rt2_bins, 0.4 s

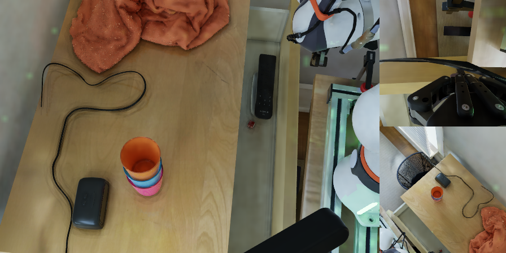R 124 -322 -15, -2 1 -100, -4 100 2, 0. Camera 298 394 967, 9 -43 -90, -98 -21 0

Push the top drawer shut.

0 140 129 118 129 128 127 255
